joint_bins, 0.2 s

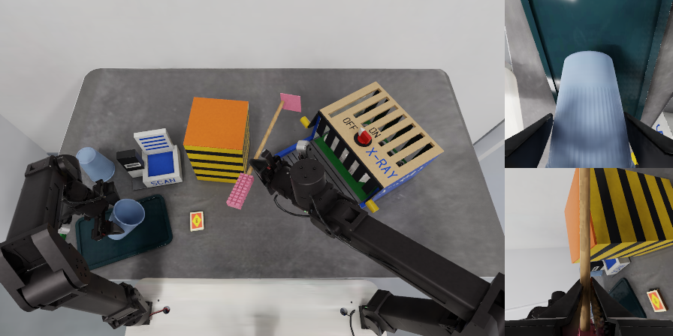R joints 47 77 56 2 -2 83, 315 12 260, 62 70 -36, -19 -31 -93, 9. L joints 27 93 67 -74 14 -77, 230 368 93, -9 -32 -94, 95 26 -18, 74. Camera 2 8 893, 43 1 -90, 2 -100 0

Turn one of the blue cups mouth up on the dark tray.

128 128 128 128 128 128 0 148 128 124 125 151 140 196
